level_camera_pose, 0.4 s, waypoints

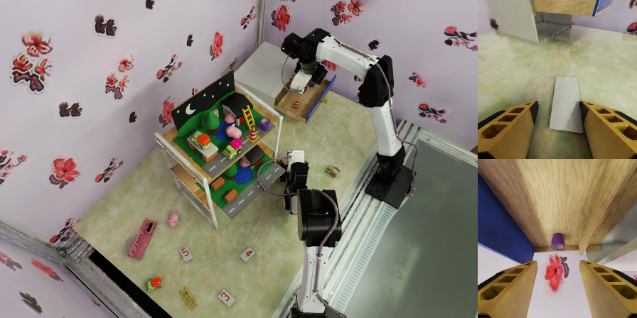R 284 864 905, 30 86 41, -80 0 59, 57. L 196 1013 597, 2 43 90, 100 0 -2, 59. Camera 1024, 0 86 52, 100 0 0
R571716476530586541420500559057 L549753399502543590600500498059

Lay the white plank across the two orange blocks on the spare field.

R571716476530587540420500560058 L551752400504543590600500496059
